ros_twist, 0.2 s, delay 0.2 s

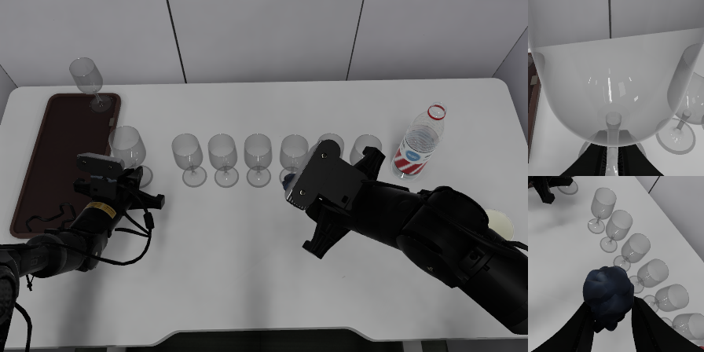R 259 -59 331, 54 44 -72, 79 -56 26, 24. L 407 249 109, 86 -17 -48, -21 -98 -3, 7. Camera -4 1 866, 47 0 -88, 0 -100 0

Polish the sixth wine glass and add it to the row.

right_twist: {linear: {x: -0.001, y: -0.001, z: 0.003}, angular: {x: 0.00, y: 0.00, z: 0.00}}
right_gripper: {position: 0.000}
left_twist: {linear: {x: 0.049, y: -0.034, z: -0.129}, angular: {x: 0.00, y: 0.00, z: 0.00}}
left_gripper: {position: 0.000}
